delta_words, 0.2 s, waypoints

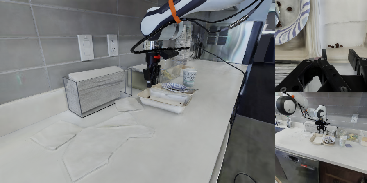R 77 249 712, 0 100 -1, -55 0 -84, 44. Camera 329, 0 38 92, 100 -1 0

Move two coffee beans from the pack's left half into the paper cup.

R left 1 down 25 near 9 tipright 1 open 1
